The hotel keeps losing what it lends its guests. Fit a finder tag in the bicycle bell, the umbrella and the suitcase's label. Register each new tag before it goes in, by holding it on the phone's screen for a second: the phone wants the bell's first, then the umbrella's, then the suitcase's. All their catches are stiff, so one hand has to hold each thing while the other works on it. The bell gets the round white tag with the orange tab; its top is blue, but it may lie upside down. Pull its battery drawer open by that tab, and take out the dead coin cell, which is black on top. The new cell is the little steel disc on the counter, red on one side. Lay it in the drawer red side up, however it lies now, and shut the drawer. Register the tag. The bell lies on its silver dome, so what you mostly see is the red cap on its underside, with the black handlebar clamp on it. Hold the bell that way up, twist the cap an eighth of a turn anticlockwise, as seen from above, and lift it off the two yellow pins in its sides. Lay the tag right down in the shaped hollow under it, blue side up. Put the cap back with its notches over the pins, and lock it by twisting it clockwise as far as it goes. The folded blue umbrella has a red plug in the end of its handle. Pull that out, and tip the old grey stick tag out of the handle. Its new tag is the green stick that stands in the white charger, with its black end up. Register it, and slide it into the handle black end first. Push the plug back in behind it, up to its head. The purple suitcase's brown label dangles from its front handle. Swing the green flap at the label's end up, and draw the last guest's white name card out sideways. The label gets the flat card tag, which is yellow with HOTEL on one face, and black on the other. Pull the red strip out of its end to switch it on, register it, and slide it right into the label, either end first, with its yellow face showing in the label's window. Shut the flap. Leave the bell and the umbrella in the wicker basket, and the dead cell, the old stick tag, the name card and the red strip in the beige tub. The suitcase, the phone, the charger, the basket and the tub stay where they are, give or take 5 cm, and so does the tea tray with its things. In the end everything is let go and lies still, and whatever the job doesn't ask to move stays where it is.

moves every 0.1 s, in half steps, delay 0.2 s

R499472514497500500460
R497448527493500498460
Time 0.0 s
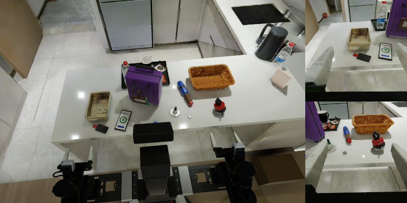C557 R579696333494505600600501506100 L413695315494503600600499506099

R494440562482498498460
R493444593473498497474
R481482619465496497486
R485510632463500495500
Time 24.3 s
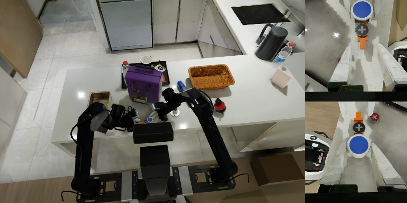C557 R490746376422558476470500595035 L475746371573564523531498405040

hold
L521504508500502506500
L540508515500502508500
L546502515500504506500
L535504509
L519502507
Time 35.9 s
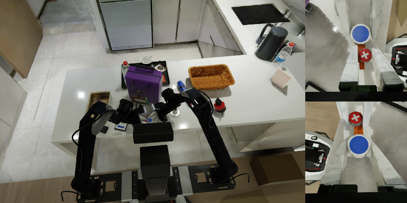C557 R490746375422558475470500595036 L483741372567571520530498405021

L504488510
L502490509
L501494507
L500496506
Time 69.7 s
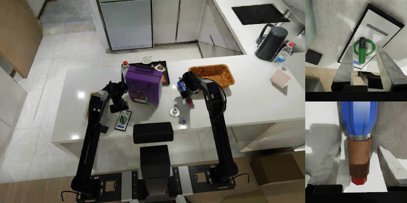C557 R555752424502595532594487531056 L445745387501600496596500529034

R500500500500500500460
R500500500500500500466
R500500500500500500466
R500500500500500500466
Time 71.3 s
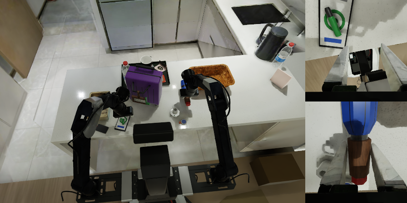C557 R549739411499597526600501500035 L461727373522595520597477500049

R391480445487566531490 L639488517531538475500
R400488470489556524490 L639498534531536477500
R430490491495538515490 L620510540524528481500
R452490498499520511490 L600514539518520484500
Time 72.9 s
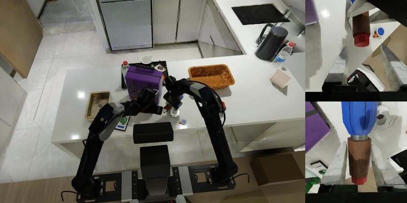C557 R521734394486598516571521433035 L508721381560572535577460450049

hold
hold
hold
hold
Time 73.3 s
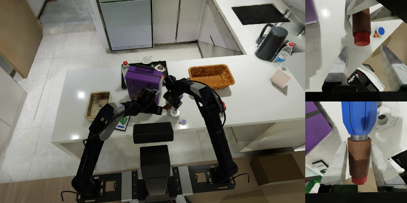C557 R521733395485598517571522433035 L508722381560572534577460450049

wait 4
L510518508501500499500
L521536514
L522542512
L521536508
L517514509
L512502511
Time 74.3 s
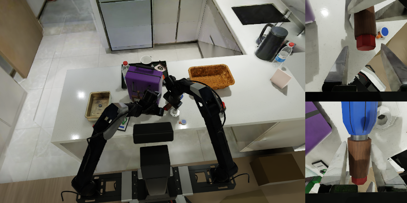C557 R521734395486598517571522433035 L510728382560573533577460450049

L508498509
L505498506
hold
hold
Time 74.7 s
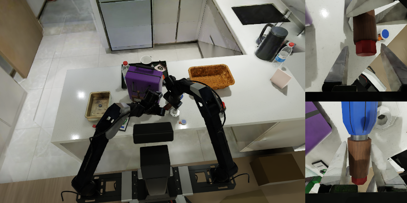C557 R521734395486598517571522433035 L512729383560572534576460449049

L503496503
hold
hold
L500500500500498500460
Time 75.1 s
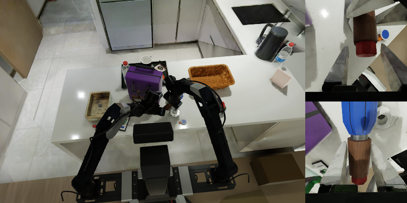C557 R521734395486598517571522433035 L512729384560572534576460450049

L500500500500498500460
L501500499500500500465
L499500499500500500473
L499502499500500500474
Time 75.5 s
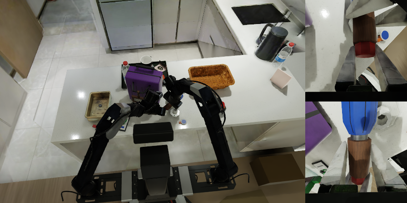C557 R521734395486598517571522433035 L512729384560572535577460450027

L500500500500500500474
hold
hold
hold
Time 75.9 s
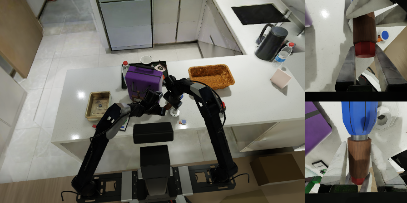C557 R521734395486598517571522433035 L513729384560572535577460450027

hold
L487494485
L475488469
L469490463
R508500506 L473490468
R507500505 L483494478
L489494488
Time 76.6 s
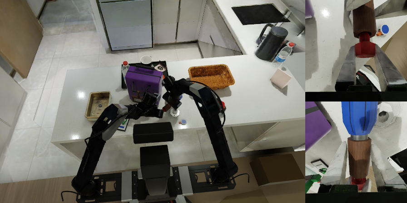C557 R520734394486598516571522433035 L508728379560572535577460450027

L496494496
L499496499
hold
hold
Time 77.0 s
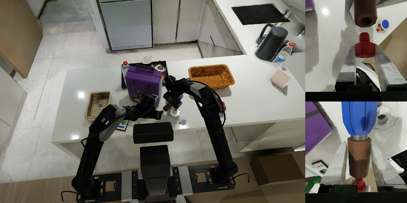C557 R521734394486598517571522433035 L507728377559573534577460451027

hold
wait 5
L473516497508492506490
L446530495516482512490
L409556483523470520490
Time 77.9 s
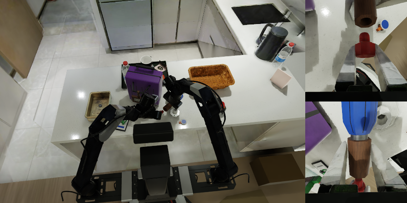C557 R521734394486598517571522433035 L506728377559572536578461451027

L388570477527462524490
L374582468527460527490
L373586470528460528490
L395580474521468524490
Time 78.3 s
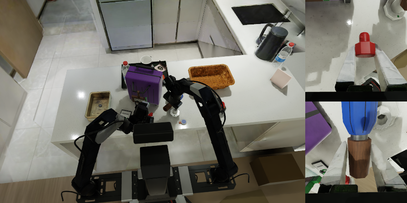C557 R521734394486598517571522433035 L488736377538568562592481465027

L414578473513476520490
L451556488508486512490
L478546493500496506490
L494528500
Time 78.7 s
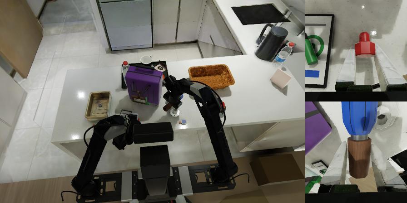C557 R521734394486598517571522433035 L469749373514561578599498484027

L496518501
L496510501
L496508501
L496506501
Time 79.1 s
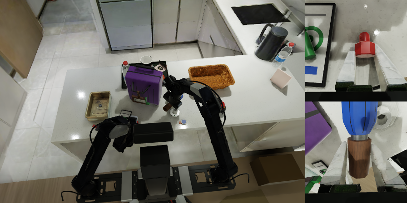C557 R521734394486598517571522433035 L468753372513561579599500485027

L496506501
L496506501
L496506501
L497506500
L497504500
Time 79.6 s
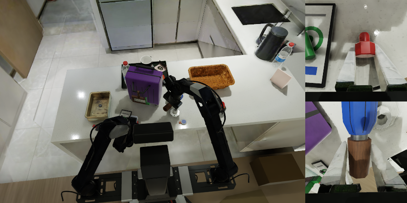C557 R521734394486598517571522433035 L468753373513560579599500485027

L497504500
L499504499
L499504499
L499504499
L499504499
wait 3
L499502499500500500524
L499502499500500500524
L499500499500500500518
L504496499
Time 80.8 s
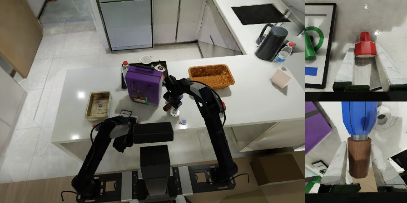C557 R521734394486598517571522433035 L468754373512560579599500485039

L504496499
L503496500
hold
hold
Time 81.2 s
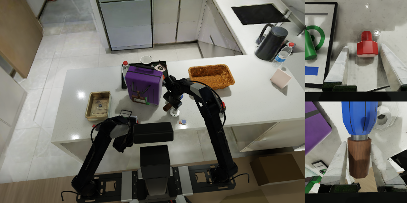C557 R521734394486598517571522433035 L467754373511560579599500486049

hold
R483496475516502499490 L501476486
R467492449530504497490 L500454470
R445506439543502499490 L502436463
R433526456551504500490 L502428466
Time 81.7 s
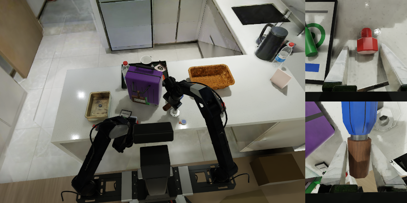C557 R520733394487596525569527432035 L467753371511562578599501485049

R447558492548506500490 L500444476
R458578516544506498490 L499462484
R482566519533504489490 L499476493
R499552501521500481490 L500484494
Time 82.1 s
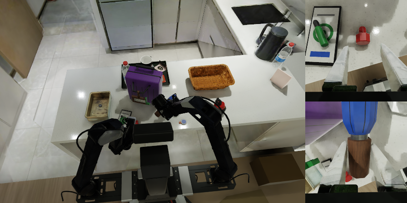C557 R507737390487581557566550444035 L467742364512561578599500484049

R496524496513498485490 L503488500
R494510500509500492490 L503490503
R499504499504500496490 L503494503
R500504500 L503494503
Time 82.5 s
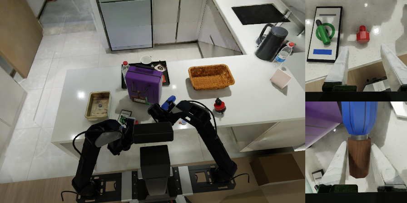C557 R507746391495573568569552449035 L466741363512562578599501484049

L503494503
L503494503
L503494503
L503496503
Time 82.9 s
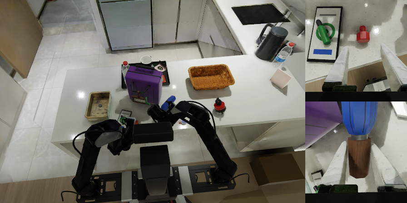C557 R506746391496573569569552450035 L466741363512562578599501484049

L501496501
hold
hold
hold
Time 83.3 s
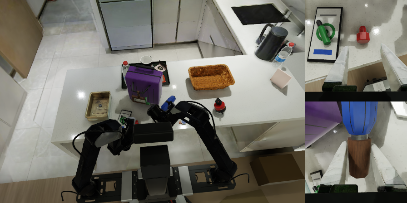C557 R507747391496572569570551450035 L466740363512561578599501485049

hold
R499494499512500489490
R497490497522500480490
R489492491524498476490
R489492491524498476490
R493492493524498476490
R495492494525498477490
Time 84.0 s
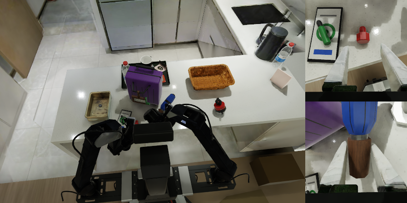C557 R506744391506561579577548458035 L466740363512561578599501485049

R495494494524500479490
R496496493519500480490
R495498494512500486490
R497498497507500493490
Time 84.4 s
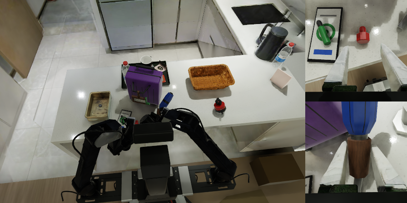C557 R505742390515544589585541466035 L466740363512561578599501485049

hold
hold
hold
hold
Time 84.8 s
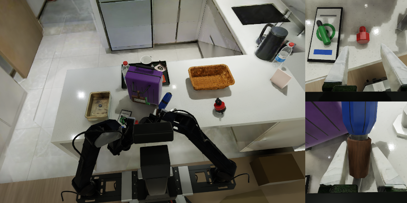C557 R505741390517539591587538468035 L466740363512561578599501485049

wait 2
R512500511 L511504509499510501487
R522500521500500503490 L523508517496518501487
R528500528 L538510527494528503493
R533498530 L545512532493534504500
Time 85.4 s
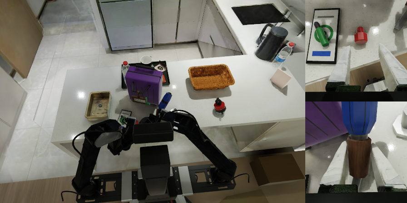C557 R505741390516539591587538469035 L468740364515561577598501480040

R531480526 L555516537491540505500
R531462523 L560516540491546505500
R548456502483496520490 L555514540493542504500
R566462483467492538490 L548514538493536504500
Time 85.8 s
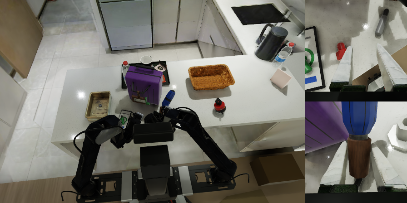C557 R511740395516540590587537468035 L479741369535566567588501453037

R598478471451490553490 L537512529493526504500
R611494467440490568490 L528510525494520503500
R604506484447496564490 L519510518497516503500
R582510501459502556490 L512510513497510503500
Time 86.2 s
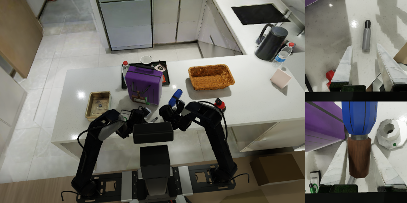C557 R522736390490565576576554464035 L489743374548569554574501433037

R545512511474502540490 L508510509496508501500
R528510513485502525490 L507508507497506503500
R511504512492500515490 L501506507499504501500
R505500512495500510490 L501506504
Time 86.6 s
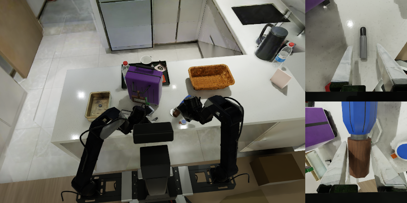C557 R535738389465575556556565449035 L492744376552570549568500427037

R502494511500502506490 L499508501
R500494508 L497508500
R497494506 L497508500
R497494506 L497508500
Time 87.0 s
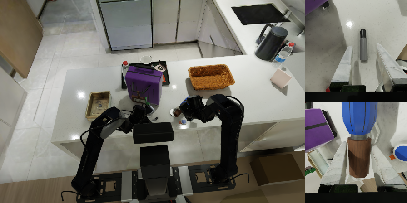C557 R536739390462575554553565446035 L493744377553570548567500426037

R497494506 L497506500
R498496504
R498496504
R500498503
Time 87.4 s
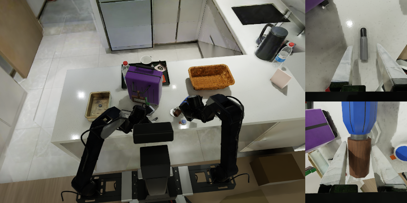C557 R536739390462575554553566446035 L493745377552571548567500426037

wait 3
L507520505
L517540509500504500500
L517544509
L517534509
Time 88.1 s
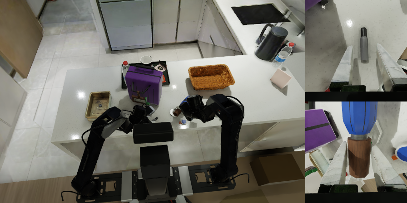C557 R536739390461574554552566447035 L493747377552571547567500426037

L514516509
L511506506
L506502503
L504500502
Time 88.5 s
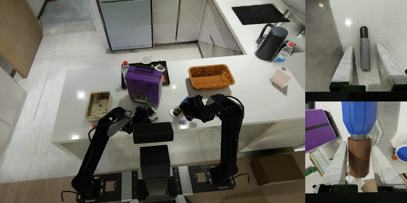C557 R536739390461574554552566447035 L495753379553572546566500425037

L504496502
L504496502
L504496502
L504498502
L504498499
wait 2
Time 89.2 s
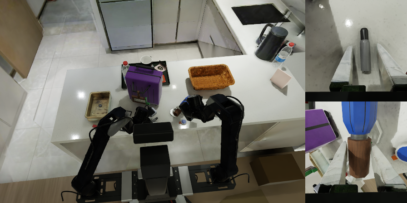C557 R536739390461574554552566447035 L496754379553571546566500425037

hold
hold
L500500500500500500463
L500500500500500500463
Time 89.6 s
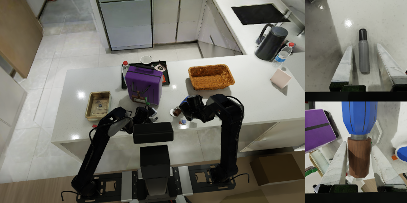C557 R536739390461574554552566447035 L496753379553571546566500425037

L500500500500500500479
L500500500500500500487
L500500500500500500487
L500500500500500500487
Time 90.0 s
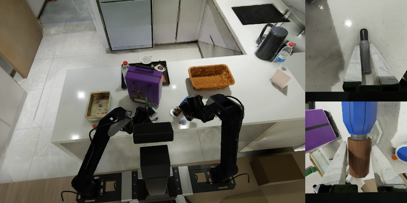C557 R536739390461574554552566447035 L496753379553571546566500425014

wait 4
R489488499 L496472501500498500490
R479476498 L490442504500496500490
R465460497 L456430511499486499490
R455452495 L421430520499474496490
R439454493 L380442525493462495490
R431458492 L359448523489458497490
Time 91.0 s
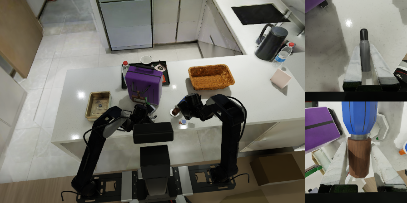C557 R532734390462575554551566445035 L492744380552571548570498428014

R423478489 L353448528490454495490
R423494489 L354448532493452493490
R427518488 L354458535495450494490
R430534488 L354464538493448493490
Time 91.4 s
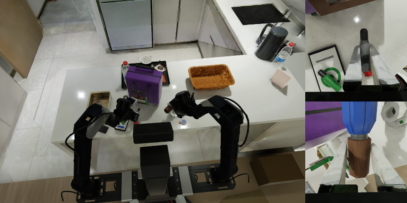C557 R520728390461574555551567446035 L466734385539572557587491452014

R440542490 L353476544493446493490
R447544492 L352482551495444491490
R462538494 L356496555496438490490
R471530494 L355508561498434489490
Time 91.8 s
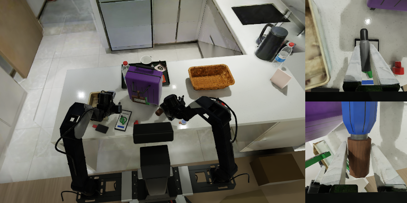C557 R507734388461574555551567446035 L438729393521574564598483488014

R480520496 L378532559498440489490
R483514496 L392548557496442490490
R489510497 L436566536497464494490
R492508497 L471578518499486499490
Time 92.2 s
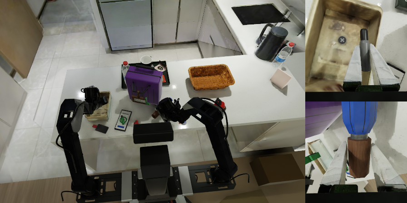C557 R502740388461574554552566446035 L412731405497574567591475532014

R493504498 L490568501
R494502497 L495554494
R494502497 L496530496
R497500497 L496516498
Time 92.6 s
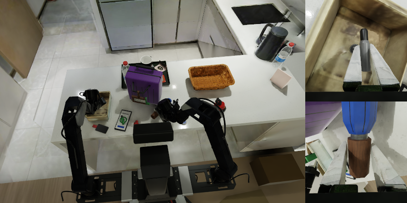C557 R501741388461574554552566446035 L407744409491575566587473542014

L496506498
L496502498
L496502496
L497502497
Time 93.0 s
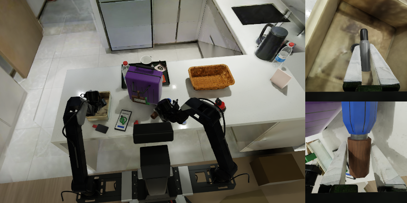C557 R501741388461574554552567446035 L407746409491575566587473541014

L497502497
L496502498
L496502498
hold
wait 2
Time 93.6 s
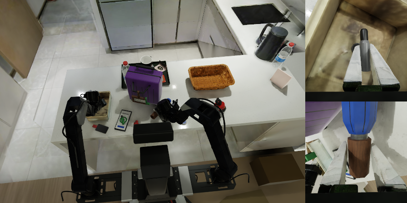C557 R501741387461574555552567446035 L407746409491575566587473542014

hold
L500500500500500500523
L500500500500500500523
L500500500500500500516
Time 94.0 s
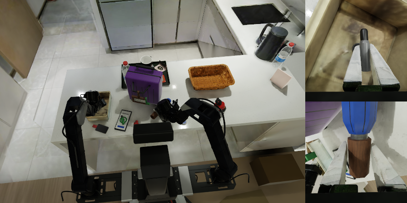C557 R501741387461574555552567446035 L406746409491575566587473542017

hold
hold
hold
hold
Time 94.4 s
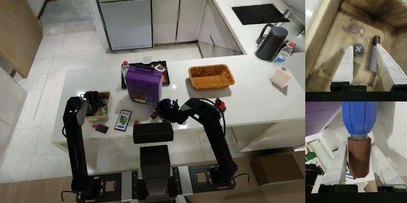C557 R501741387461574554552567446035 L406746409491575566587473542036

hold
hold
L502468496
L503436494
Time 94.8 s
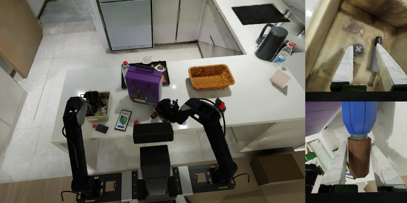C557 R501741387461574554552567446035 L406746409491575566587473542036

L514410482501504504500
L525400474505506509500
L558426442501512516500
L582456415498514521500
